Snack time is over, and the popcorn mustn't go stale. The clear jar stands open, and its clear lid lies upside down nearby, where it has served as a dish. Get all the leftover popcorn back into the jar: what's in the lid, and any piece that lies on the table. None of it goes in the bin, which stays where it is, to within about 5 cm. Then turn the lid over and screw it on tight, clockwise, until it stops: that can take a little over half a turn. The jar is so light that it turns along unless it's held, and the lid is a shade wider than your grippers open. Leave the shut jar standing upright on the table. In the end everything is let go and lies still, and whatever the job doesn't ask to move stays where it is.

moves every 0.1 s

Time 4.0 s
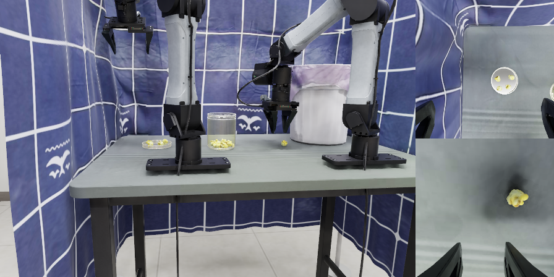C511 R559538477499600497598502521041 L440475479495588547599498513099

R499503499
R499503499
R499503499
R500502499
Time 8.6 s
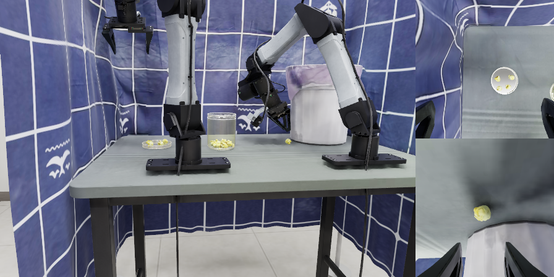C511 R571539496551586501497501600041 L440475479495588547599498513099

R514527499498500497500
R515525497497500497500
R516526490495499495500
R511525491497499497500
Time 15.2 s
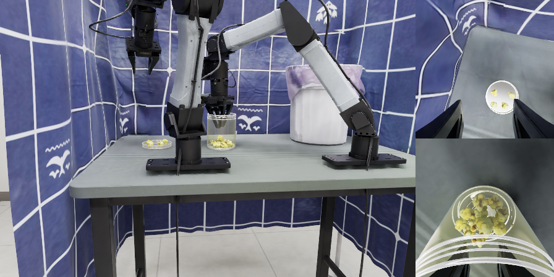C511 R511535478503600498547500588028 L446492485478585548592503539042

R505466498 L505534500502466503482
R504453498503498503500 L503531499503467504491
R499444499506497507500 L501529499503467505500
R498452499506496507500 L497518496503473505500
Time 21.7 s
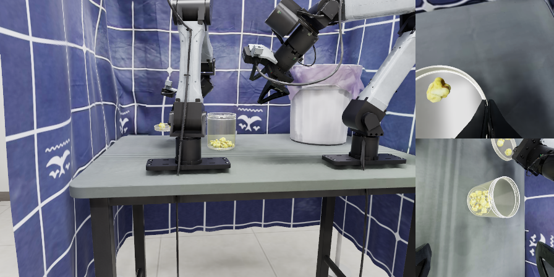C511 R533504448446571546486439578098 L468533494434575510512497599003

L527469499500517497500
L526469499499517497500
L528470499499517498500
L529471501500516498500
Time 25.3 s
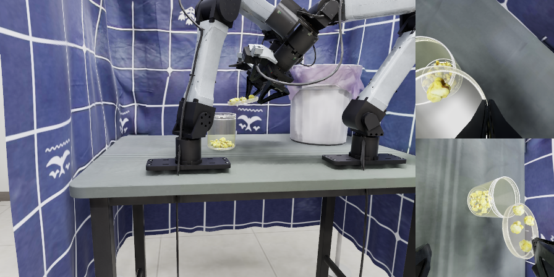C511 R533504448446571546486439578098 L534511487458580543561490579003

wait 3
L500499502500501496500
L500499503499501491500
L498495501498503484500
L494489497498503479500
R494503503504493501500 L490485492497504476500
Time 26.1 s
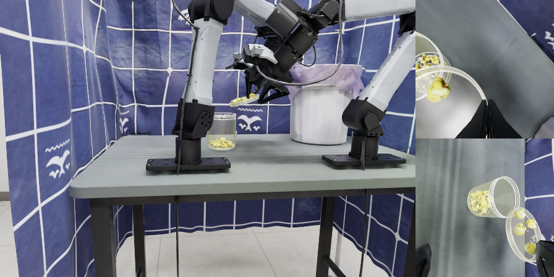C511 R533504448445570546487439578098 L535509490472585545558478578003

R487506507508487503500 L491487490497505475500
R487509510513482501500 L491492489495506475500
R490511513517480499500 L492495489495507475500
R492509513520479498500 L493496489495507474500
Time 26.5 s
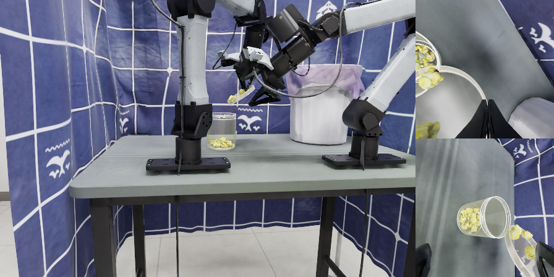C511 R527505451432559544483429568098 L531504490496588546551462577003

R494507513522480498500 L494496488495508474500
R495505512523481498500 L495497487495509473500
R497504512524482498500 L496497487496509473500
R499503512526483497500 L497498487496510472500
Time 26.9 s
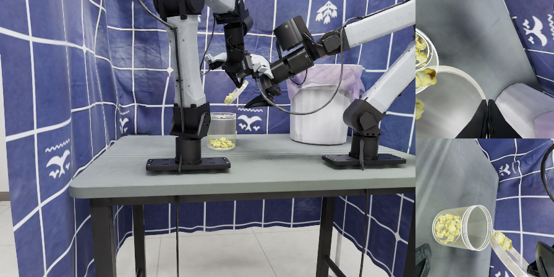C511 R525505455422545545478415548098 L526502490520587545541451577003

R500502511527485497500 L498497488497510471500
R502501510527486497500 L498497488497510471500
R504500510527488497500 L499496487498511470500
R505499509528489498500 L500496487498511470500
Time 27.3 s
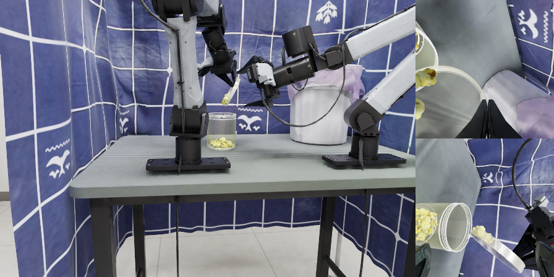C511 R525503459416530545478405522098 L521501490542580543527443578003

R506498508529491498500 L500495487499511469500
R508499507529492497500 L500495488500511469500
R509499507529494496500 L500494489501511468500
R510498507528495496500 L500493489501511468500
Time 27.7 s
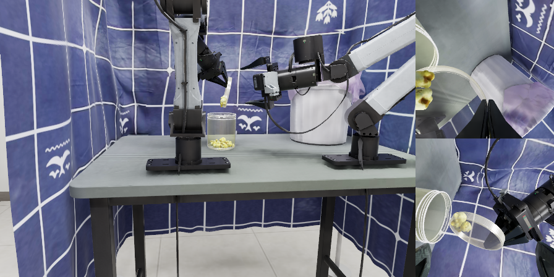C511 R527501461412514546481402493098 L517501489563566541513439579003

R510498506527496496500 L499493490501511467500
R506500504519497496500 L498495491501510467500
R502502502512498495500 L498496491501510467500
R501503501507499496500 L498494491502509468500
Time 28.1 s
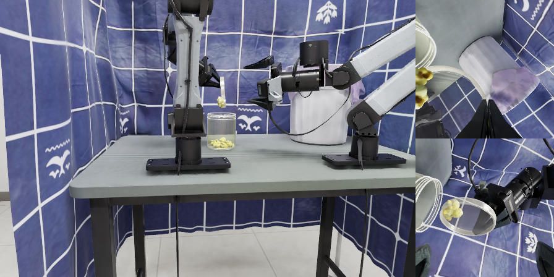C511 R529500461411507545480405476098 L513502489580548536499441581003

R501502502504500497500 L498493492503508470500
R501502503503500498500 L498492493504506472500
R501502503 L498492495506505474500
R501502503 L500490495506505479500
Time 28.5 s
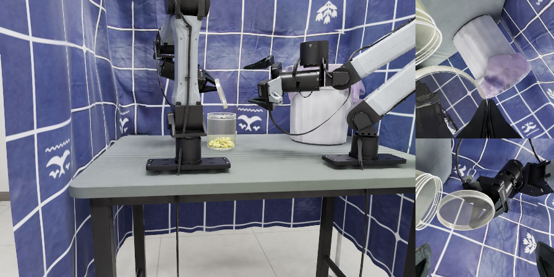C511 R529500462411507545479406474098 L511504487591530529489449585003

R501502501 L502488495507505484500
R500501501 L509485494509507496500
L515484490509510505500
L519487484504512511500
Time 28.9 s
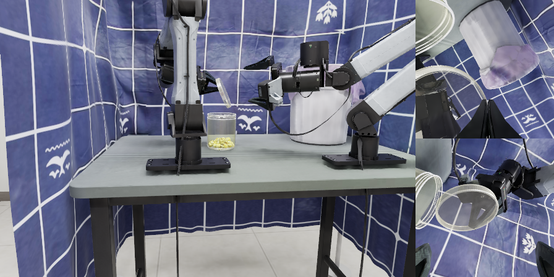C511 R529500462411507545479406473098 L514503484594528520496453588003

L521490478501514514500
L518493476500514516500
L516496476499514517500
L510497484500509512500
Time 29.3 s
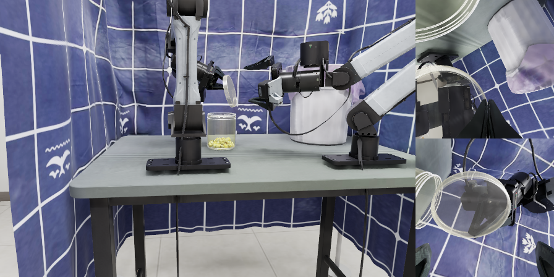C511 R529500462411507545479406473098 L521503476589545502519458589003

L507498485500508510500
L506497485498506509500
L507496484499507509500
L506495488500505506500
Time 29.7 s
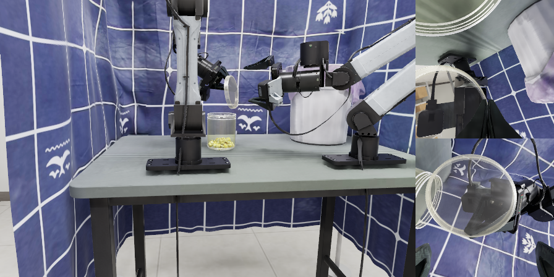C511 R529500462411507545479406473098 L523504472583555491532466588003

L504495490500504505500
L504495491500503504500
L505494491501503504500
L505494491500503503500
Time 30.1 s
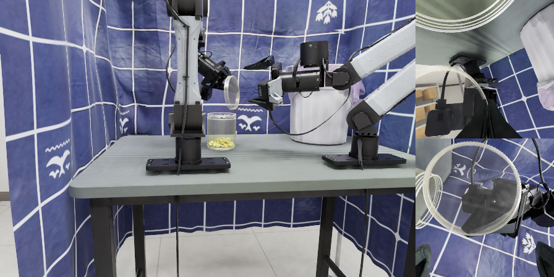C511 R529500462411507545479406473098 L524505469578560484540471587003

L505494491500502503500
L504494493501502502500
L503493495
L502492498
